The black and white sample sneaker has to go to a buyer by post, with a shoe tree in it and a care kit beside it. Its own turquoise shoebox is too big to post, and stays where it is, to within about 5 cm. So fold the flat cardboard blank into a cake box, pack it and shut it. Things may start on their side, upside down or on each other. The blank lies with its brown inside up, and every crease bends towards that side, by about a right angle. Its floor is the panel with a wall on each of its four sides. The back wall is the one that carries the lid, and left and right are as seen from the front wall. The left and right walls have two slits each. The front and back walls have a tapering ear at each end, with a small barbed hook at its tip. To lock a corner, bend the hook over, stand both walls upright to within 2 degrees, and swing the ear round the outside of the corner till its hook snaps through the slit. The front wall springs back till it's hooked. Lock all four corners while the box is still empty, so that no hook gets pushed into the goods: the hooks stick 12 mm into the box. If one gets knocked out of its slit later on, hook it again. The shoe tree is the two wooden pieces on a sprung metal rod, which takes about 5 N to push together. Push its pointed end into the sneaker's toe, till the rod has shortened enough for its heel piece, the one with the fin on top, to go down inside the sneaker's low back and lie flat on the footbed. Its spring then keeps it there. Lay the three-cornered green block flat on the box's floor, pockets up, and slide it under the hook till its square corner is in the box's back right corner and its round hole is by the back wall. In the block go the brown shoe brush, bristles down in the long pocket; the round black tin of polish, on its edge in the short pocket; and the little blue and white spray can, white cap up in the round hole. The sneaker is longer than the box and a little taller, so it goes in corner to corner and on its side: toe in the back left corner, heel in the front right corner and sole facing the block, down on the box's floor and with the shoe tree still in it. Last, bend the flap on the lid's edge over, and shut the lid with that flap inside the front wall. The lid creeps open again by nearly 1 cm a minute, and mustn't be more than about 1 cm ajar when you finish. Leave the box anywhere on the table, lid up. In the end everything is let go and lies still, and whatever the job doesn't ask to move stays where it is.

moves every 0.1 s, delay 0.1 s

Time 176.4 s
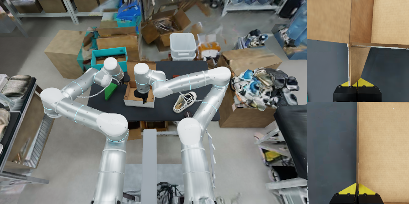C558 R476794438499600501510499599002e600695418 L421798497502594534493534406000e355688371

R502504499 L498501502500516499500
R502504499 L500502498500515499500
R502504499 L499502493500508499500
R502504499 L498502490
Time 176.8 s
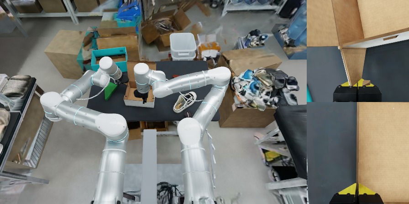C558 R476794438499600501510499599002e600695418 L422798498510594533471534411000e354693369

R502504499 L500502490
R502504499 L502502491
R502504499 L503502491
R502504499 L504501491
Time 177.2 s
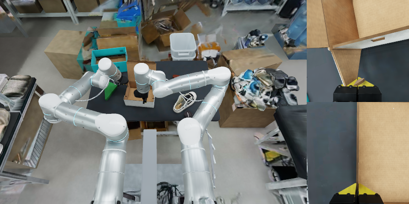C558 R476794438499600501510499599002e600695418 L421798495510594533471534411000e353693366

R502504499 L504501491
R502504499 L504501493
R502504499 L504501494499499500500
R502504499 L503501495
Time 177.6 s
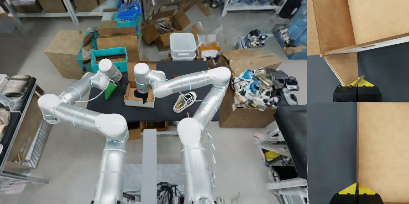C558 R476794438499600501510499599002e600694418 L422798493510594532471534410000e352692365

R502504499 L503501495500499500500
R502504499 L503501495
R502504499 L503501495500499500500
R502504499 L503501496
